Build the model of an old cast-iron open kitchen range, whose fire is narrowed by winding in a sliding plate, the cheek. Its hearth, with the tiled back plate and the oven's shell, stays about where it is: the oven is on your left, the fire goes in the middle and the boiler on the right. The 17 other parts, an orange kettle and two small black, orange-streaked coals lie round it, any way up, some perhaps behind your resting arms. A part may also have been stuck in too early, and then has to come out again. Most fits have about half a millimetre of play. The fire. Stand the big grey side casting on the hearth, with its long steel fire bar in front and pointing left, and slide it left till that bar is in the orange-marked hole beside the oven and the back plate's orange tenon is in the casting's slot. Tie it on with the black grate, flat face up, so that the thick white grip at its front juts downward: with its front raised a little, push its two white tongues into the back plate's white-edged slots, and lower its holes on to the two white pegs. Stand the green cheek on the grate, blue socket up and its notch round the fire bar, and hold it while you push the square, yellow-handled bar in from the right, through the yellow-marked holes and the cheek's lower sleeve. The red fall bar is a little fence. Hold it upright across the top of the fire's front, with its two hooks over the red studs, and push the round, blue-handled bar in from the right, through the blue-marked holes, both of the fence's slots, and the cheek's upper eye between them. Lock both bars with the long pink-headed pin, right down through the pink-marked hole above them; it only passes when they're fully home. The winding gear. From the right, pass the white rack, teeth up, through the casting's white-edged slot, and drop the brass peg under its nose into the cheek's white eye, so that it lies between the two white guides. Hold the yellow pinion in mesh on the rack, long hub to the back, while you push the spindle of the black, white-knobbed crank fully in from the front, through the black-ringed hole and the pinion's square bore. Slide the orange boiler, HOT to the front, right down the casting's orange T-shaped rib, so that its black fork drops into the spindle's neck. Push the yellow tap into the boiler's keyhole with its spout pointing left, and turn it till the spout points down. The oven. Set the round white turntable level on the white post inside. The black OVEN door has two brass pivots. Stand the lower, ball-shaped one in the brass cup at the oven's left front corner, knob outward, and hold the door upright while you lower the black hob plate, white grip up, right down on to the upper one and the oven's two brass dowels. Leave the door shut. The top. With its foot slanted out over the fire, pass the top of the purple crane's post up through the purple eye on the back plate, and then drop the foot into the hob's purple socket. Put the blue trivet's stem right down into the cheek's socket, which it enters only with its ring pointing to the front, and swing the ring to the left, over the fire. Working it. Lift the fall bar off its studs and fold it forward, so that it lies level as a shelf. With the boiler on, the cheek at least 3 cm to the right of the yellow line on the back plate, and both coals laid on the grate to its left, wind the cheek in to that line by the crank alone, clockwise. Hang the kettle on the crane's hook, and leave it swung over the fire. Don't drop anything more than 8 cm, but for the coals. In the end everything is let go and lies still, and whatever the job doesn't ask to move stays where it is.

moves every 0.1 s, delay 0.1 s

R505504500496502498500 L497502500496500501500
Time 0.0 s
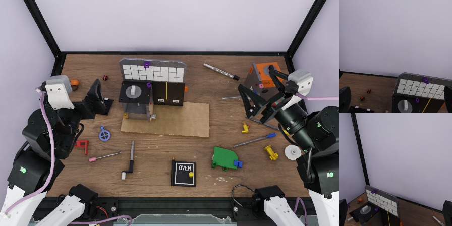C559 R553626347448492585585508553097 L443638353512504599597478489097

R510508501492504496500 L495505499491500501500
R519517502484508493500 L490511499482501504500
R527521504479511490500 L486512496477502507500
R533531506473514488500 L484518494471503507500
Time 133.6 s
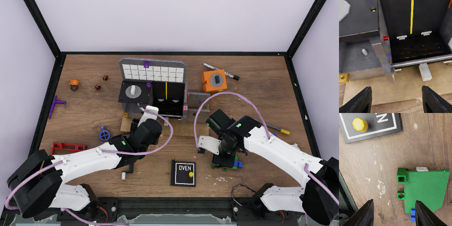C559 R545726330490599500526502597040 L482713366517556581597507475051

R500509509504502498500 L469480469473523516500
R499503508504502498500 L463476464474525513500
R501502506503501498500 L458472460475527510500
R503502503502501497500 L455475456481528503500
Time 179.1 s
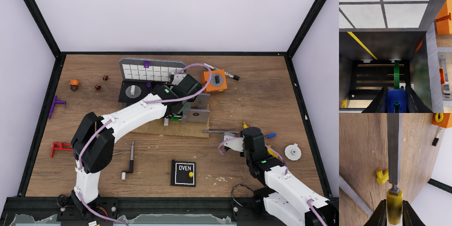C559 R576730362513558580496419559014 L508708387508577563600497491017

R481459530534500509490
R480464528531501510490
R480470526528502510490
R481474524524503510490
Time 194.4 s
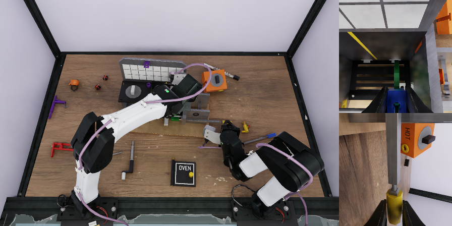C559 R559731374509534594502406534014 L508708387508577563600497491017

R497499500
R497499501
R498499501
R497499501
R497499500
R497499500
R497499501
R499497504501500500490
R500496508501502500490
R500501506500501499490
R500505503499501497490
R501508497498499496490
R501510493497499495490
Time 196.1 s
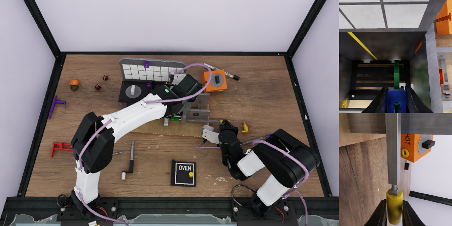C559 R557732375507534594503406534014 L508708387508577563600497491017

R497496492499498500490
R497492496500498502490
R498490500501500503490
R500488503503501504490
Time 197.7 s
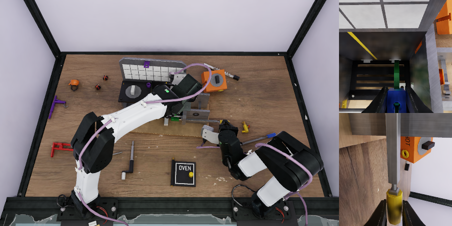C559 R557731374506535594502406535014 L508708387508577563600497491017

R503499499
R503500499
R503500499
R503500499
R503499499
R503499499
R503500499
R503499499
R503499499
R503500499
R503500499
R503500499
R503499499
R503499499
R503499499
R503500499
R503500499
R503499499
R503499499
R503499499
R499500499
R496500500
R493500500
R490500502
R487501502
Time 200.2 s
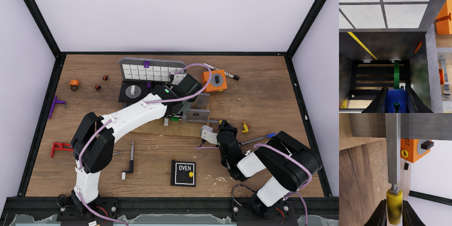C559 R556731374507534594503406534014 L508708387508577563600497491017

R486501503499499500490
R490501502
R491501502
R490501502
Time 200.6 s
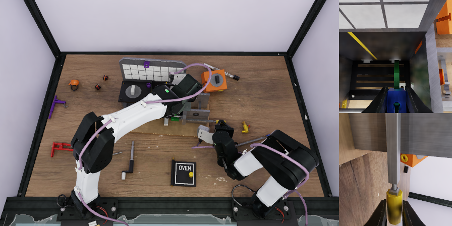C559 R553731374507534594502406534014 L508708387508577563600497491017

R490501502
R489501502
R488501502
R488501503
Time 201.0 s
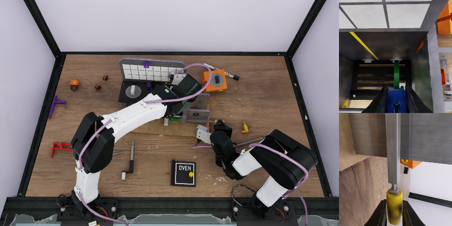C559 R551731374508534594503406533014 L508708387507577564600497492017

R490501503 L503500500
R493501502 L503499500
R496501501 L503499500
R496501501 L503499500
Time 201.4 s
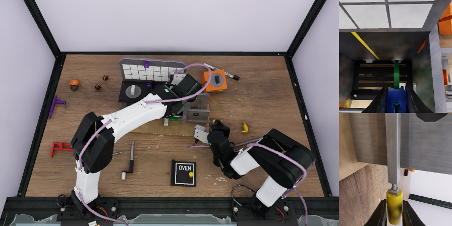C559 R549731374507534594503406534014 L508708387507577564600498492017

R496501501 L503499500
R496501501 L503500500
R496501502 L503499500
R496501502 L503500500
R497501502 L502499500
R497501501 L503499500
R498501501 L502499500
R498501501 L503499500
R498501501 L502499500
R498501501 L502499500
R498501501 L502499500
R498501501 L502500500
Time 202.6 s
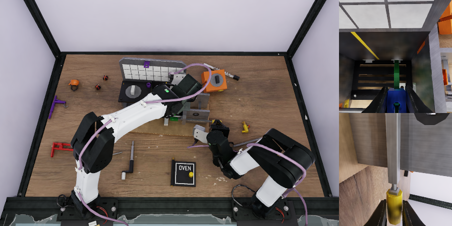C559 R549731374507534594503406534014 L508708387507577564600498492017

L502500500
L502500500
L503499500
L503499500
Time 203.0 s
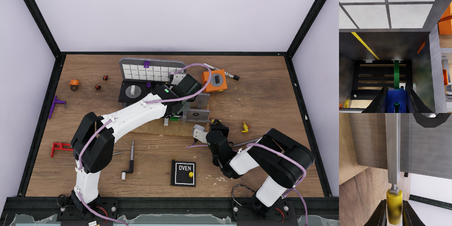C559 R548731375507534594503406534014 L508708387507577564600498492017

L503499500
L503500500
L503499500
L503499500
L503500500
R500500500500500500508 L503499500
L503500500
R498500500 L504500499
R497500500 L506501499499501499490
R495500500 L508502498
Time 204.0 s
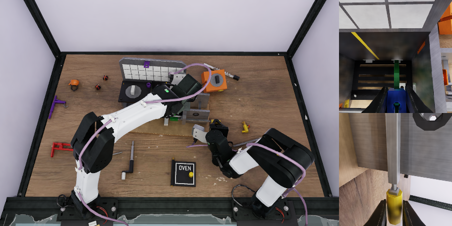C559 R548731375506534594503406534015 L508708387507577564600498492017

R493500500 L510503497498502498490
R491500500 L510503497498502498490
R489499500 L509503497499502498490
R488499500 L509502497
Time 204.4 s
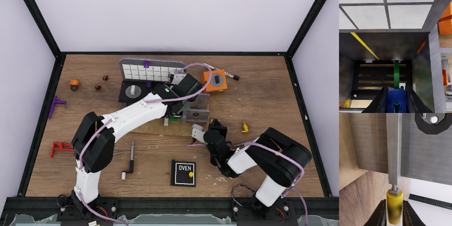C559 R547732375509534594502406534015 L508708388507577563600498492017

R488498500 L509502497
R487498500501499501500 L509502497
R486498500 L509503497
R485498500 L509503497
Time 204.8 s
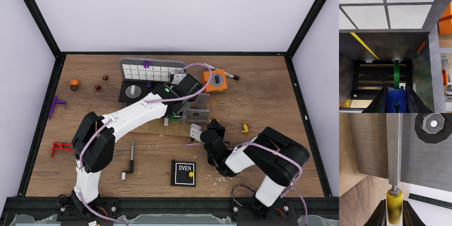C559 R545732375510534594502406534015 L508708388507577563600498492017

R486498499 L509502497
R488498499 L509503497
R490498499 L509503497
R492498499 L509502497499502498490
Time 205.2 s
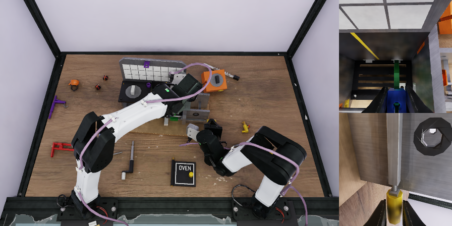C559 R543732375511534594502406534015 L508708388507577563600498492017

R493498499 L509503497
R493498499 L509503497
R493499499 L509502497
R493499499 L509502497
R494498499 L509502497
R494498499 L509502497
R494498499 L509502497
R494498499 L508502497
R494498499 L508502497
R494498499 L508502497
R494498499 L508502498
R495498499 L508502497
R495499499 L508502498
R495499499 L508502497
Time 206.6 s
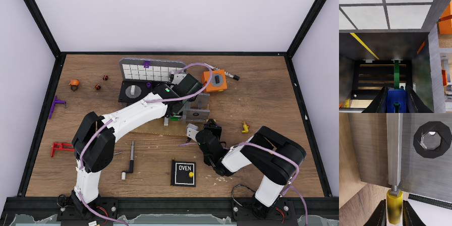C559 R543732375511534594502406534015 L508708388506577563600498492017

R495499500 L508502497
R495499500 L508502498
R495499500 L508502497
R495499500 L508502498
R495499500 L508502497
R495499500 L508502498
R495498500 L508502497
R495499500 L508502498
R494499500 L507501498500501498490
R492499500500499501500 L505499499501500499490
R491499500 L504498500502500500490
R489500501 L503497501502499501490
R488500501 L503497501
R487500502500499500500 L503497501
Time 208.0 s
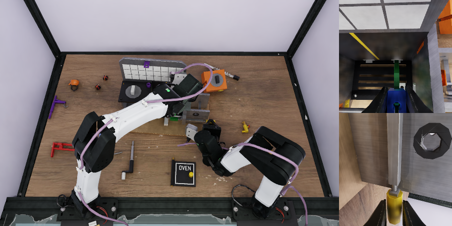C559 R543732375512533594503406533015 L508708388506577563600499492017

R487500502 L504497500
R488499502 L505497500
R489499502 L506497501502500497490
R488499502500498499500 L507497501502500497490
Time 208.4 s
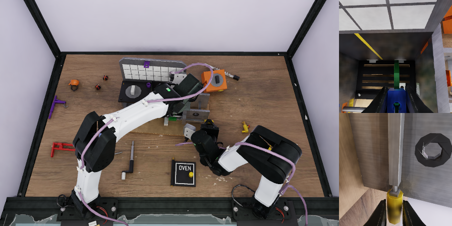C559 R541732375513533593503406533015 L507708388503577563600502493017

R487499502 L507497501502500497490
R486499502499498499500 L508497501502500497490
R485499502 L508497501502501496490
R484500502499498499500 L508498501502501496490
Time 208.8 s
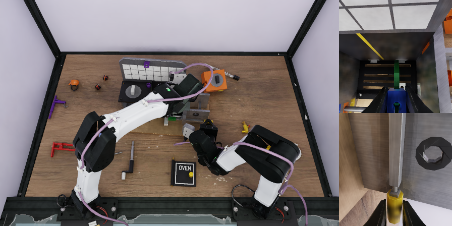C559 R540732375515533593503406533015 L507708388502577564600503493017

R484499502499497500500 L509498501502501496490
R485499502500496500500 L509498501502501496490
R485499502499495501500 L509498500502501496490
R485499502499495501500 L509498500502501496490
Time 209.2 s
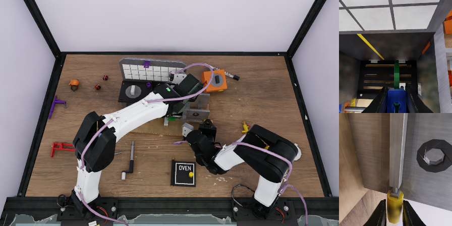C559 R540732375518533593502406533015 L506708388502577564600503493017

R485499502499495501500 L509498500502501496490
R485499502499495501500 L509498501502501496490
R485499502499494501500 L509498501502501496490
R485499502499494501500 L509498500502501496490
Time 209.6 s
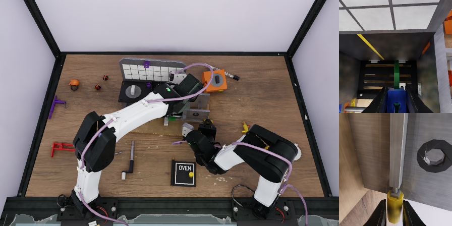C559 R540732375518533593502406533015 L506708388502577564600503493017

R488497502500493503500 L509496500502501493490
R491495503500493505500 L509494500502501490490
R494494503501492506500 L509492500502502488490
R496492504501491507500 L509490500503502485490
R492492504501490508500 L510490500503502486490
R491494502501491506500 L505490501503501489490
R494495502501495505500 L502489502503500492490
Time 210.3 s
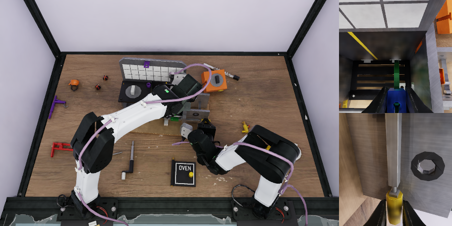C559 R538732376511533594503406533015 L508708387508577564600497491017

R493495502501497504500 L502489501502500492490
R492495502501498504500 L502489501502500492490
R490495503501498504500 L502489502503500492490
R489495503501499504500 L501489502503499493490
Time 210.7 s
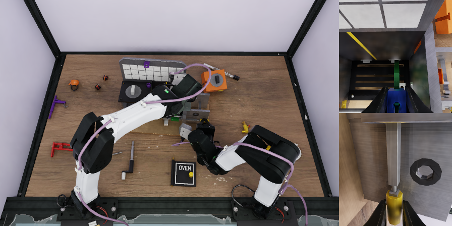C559 R536731376508533594503406533015 L509708387509577563599496490017

R489496504501500504500 L499489502503499494490
R489496504501501504500 L499489501503499494490
R488496504501501504500 L499489501503499494490
R492496504501501504500 L499489501503499494490
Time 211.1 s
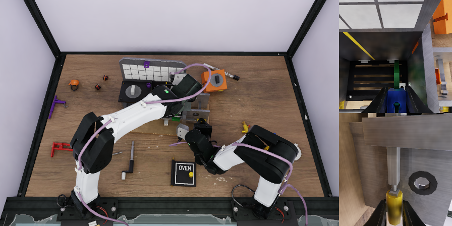C559 R533731376506534594503406534015 L509708387510577563599495490017

R497496504502502503500 L498489501503499494490
R500496503502502503500 L498489501503499494490
R501496504502502503500 L499489502502499495490
R502496503502502503500 L499490502502499495490
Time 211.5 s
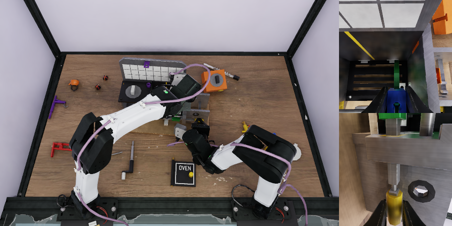C559 R531731376506534594503406534015 L509708387511576564599494490017

R502496504502502503500 L499489502502499495490
R502496504502502503500 L499490502502499495490
R502496503502502503500 L499489502502499495490
R502496504502502503500 L499489502502499495490
R502496504502502503500 L499489502502499495490
R502496503502502503500 L499490502502499495490
R502496504502502503500 L499489502502499495490
R502496503502502503500 L500490502502499495490
R502496504502502503500 L500489502502499495490
R502496503502502503500 L500490502502499495490
R502496504502502503500 L500490502502499495490
R502496504502502503500 L500490501502499495490
R502496504502502503500 L500490502502499495490
R502496504502502503500 L500489502502499495490
R502496504502502503500 L500489502502499495490
R502496503502502503500 L500489501502499495490
R502496503502502503500 L500490502502499495490
R502496503502502503500 L500490501502499495490
R502497503502502503500 L500490501502499495490
R502497503502502503500 L500490501502499495490
R499498501501503501500 L500491501502499497490
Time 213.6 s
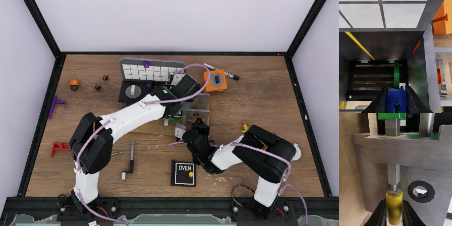C559 R531731376505534594503406534015 L509708387511576564599494490017

R496499500500504498500 L501492501502498498490
R494499500500504498500 L501493501502498500490
R492499501500503499500 L501494501502498501490
R493499501 L501494501
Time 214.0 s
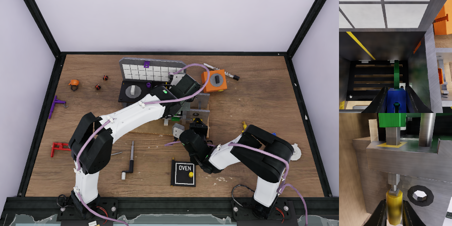C559 R529731376507534594503406534015 L509708387511576564599494490017

R494499501 L502494501
R493499501 L502494501
R492499501 L502494501
R493499501 L502494501
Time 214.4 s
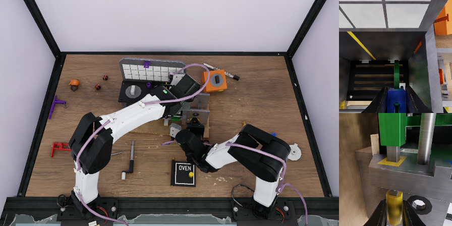C559 R526731376507534594503406534015 L508708387511576564599494491017

R493499500 L502494501
R493499500 L502494501
R494499501 L503494501
R496499501 L504495501
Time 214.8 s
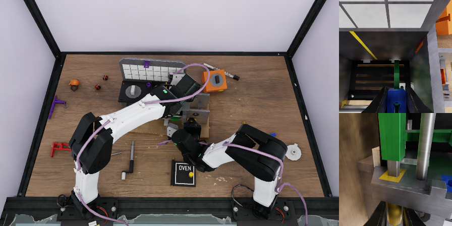C559 R523731376507534594503406534015 L508708387509577564600495491017

L505495501
L505495501
L504495501
L504495501
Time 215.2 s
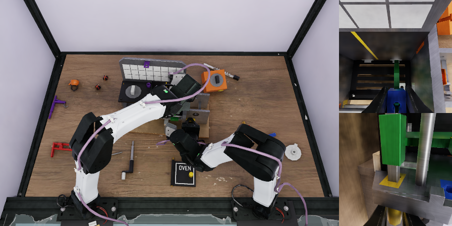C559 R522731376507534594503406534015 L508708387508577564600496492017

L504495501
L505495501
L505495501
R509500500501504497500 L498509501499500504490
R517500501502507495500 L491524500497500509490
R517500500502507495500 L491524500497500509490
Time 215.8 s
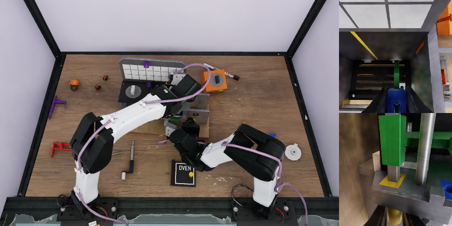C559 R522731376507534594503406534015 L508708387508577564600496492017

R516500500502507495500 L490523500497500508490
R516501500502507495514 L488523501496499509514
R516500500502507495508 L486523501496499509512
R516501500501506495505 L486523501496499509511
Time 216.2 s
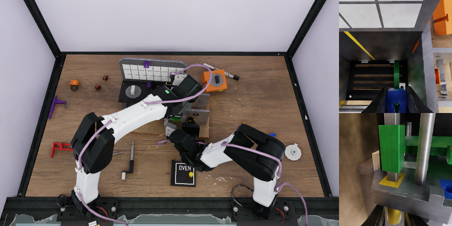C559 R522731377508533594503406533022 L509708387509576564600495491022

R515501500501505495500 L486524499496499509500
R515502500500505495500 L486524499496499509500
R515502500500505495500 L485524499496499509500
R515502500500505495500 L486524499496499509500
R511497494501504496500 L490511496497499506500
R508492488502503498500 L494497492499499503500
R507485470502503498500 L490477476499499503500
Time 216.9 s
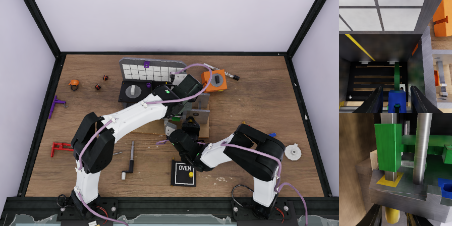C559 R522731376509532594504405532024 L509707388509576565600495492028

R508479453502502498500 L485460460498499504500
R519477454497501504500 L452474462492493504500
R535481462492502509500 L415498474485485507500
R554488477488503512500 L387522487480478510500
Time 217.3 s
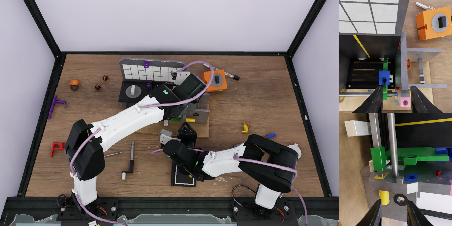C559 R517721365500530595512405530024 L511692380515572568599487492028

R558495484484502514500 L378539493475475512500
R556499486482500516500 L386541489474478511521
R551500486481497517500 L393534483474481508521
R548500483480495519500 L395529480475481506513
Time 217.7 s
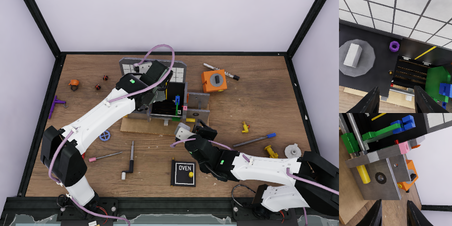C559 R528708361491536593536414536023 L480692384500579561597486518042

R546501482479494519500 L396526479475481505500
R542502481479493519500 L399529479474482505500
R536506480479492517500 L401532478472483504500
R530509479479491516500 L408536486472485503500
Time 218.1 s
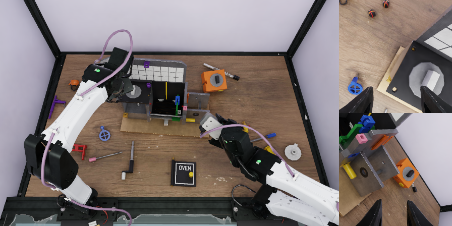C559 R542696359476538589558432544023 L451691386489585551589485544048

R524507479480491516500 L416538496474487502500
R520503480481491515500 L443553520477494502500
R516505480482490514500 L466567537480500502500
R513504480483490515500 L484574548483504501500
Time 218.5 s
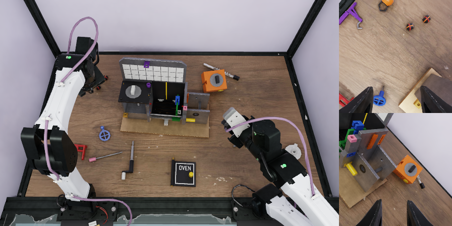C559 R552690357466540585568448552023 L426696394481590540578489561048

R512503480484490516500 L491572554487505501500
R510502480484489517500 L489567556489504501500
R509500480484489517500 L487564556490504502500
R508499479485488518500 L483565541490503502500
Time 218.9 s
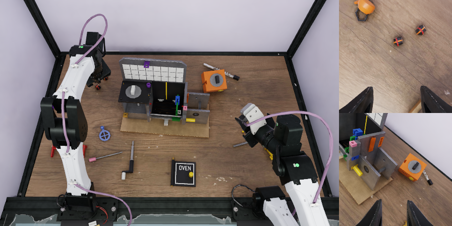C559 R560685355457541581574465557023 L427712416483591537580491560048

R507499479484487520500 L480566523488503502500
R505500479485487519500 L478565500486502502500
R502500479487487519500 L479560490485502502500
R496502480489488516500 L482543486488502501500
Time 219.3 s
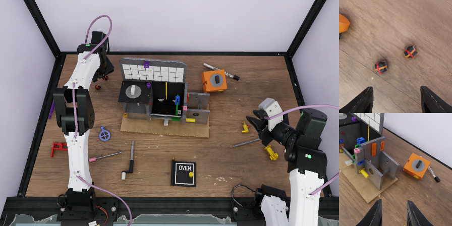C559 R567681353449541575576482562023 L426725429482591537580491559048

R494503481491490514500 L485531484490502501500
R491505482493491512500 L486527481489502501500
R490505484494492512500 L486529478487502501500
R491507487495494510500 L486529476486501501500
